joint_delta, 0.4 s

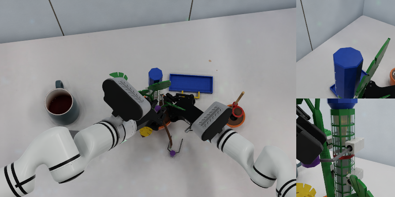R joints 15 113 -123 -52 -17 -20 40, 461 -71 64, 73 57 -37, 62 -79 0, 5. L joints -43 -95 134 101 -36 -47 -25, 397 -34 177, 46 -57 -69, -78 -63 0, 22. Camera 102 23 1030, 35 -4 -94, -11 -99 0

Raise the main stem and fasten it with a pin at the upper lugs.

R500500500500500500500495 L544494492593574427435493
